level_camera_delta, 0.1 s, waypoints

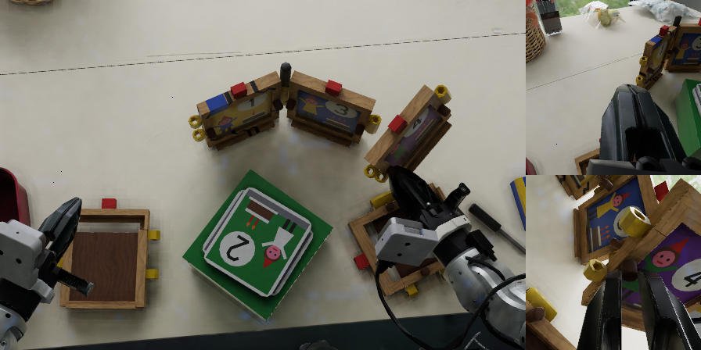R 168 833 239, -49 26 83, 31 -84 45, 11. L -209 753 181, 41 22 89, 91 0 -42, 0. Camera 946, 0 96 28, 100 0 0

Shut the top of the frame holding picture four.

R512507524496522524489 L497497501501497498501
